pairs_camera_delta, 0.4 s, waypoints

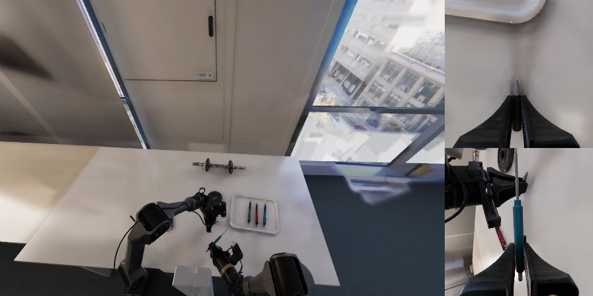R -44 449 782, -48 -19 86, 34 86 38, 9. L -49 393 924, 18 71 68, -2 69 -72, 9. Camera 952, 1 -71 -71

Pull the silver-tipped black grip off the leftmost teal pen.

R: position x=+0 y=+0 z=+0 rotation rx=-0.6 ry=+0.1 rz=+0.3 grip=-9 | L: position x=+2 y=+6 z=+2 rotation rx=-0.5 ry=+0.0 rz=+0.1 grip=+12
